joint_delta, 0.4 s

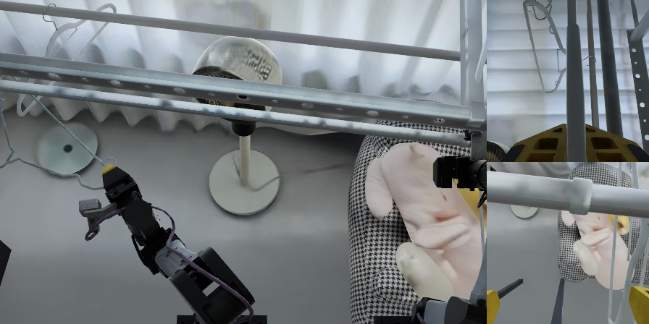R joints -13 77 97 -83 -6 -12, 274 -277 318, 48 0 -88, 1 -100 1, 94. L joints 42 80 25 55 8 -90, 315 481 223, 83 56 0, 0 1 100, 6. Camera -248 179 1445, 43 0 -90, 1 -100 0

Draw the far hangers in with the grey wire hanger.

L533521556480374501494
